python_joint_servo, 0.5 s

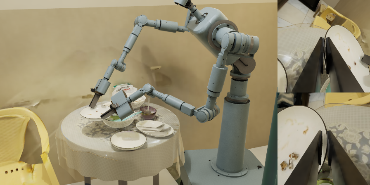R joints -124 -95 -70 68 69 2 -79, 724 -53 136, 48 38 -79, 30 -92 -25, 8. L joints -144 -95 137 -90 38 59 -93, 653 134 140, 82 -8 -56, 31 -77 56, 3. Camera 624 1774 882, -10 -93 -34, -99 11 0
right.servo_j([-2.161, -1.652, -1.222, 1.190, 1.198, 0.037, -1.380])
right.gripper.move(0.008)
left.servo_j([-2.512, -1.651, 2.391, -1.571, 0.656, 1.031, -1.629])
left.gripper.move(0.003)

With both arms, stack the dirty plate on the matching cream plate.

right.servo_j([-2.169, -1.656, -1.172, 1.213, 1.224, 0.006, -1.446])
right.gripper.move(0.003)
left.servo_j([-2.452, -1.622, 2.407, -1.652, 0.702, 1.077, -1.653])
left.gripper.move(0.000)
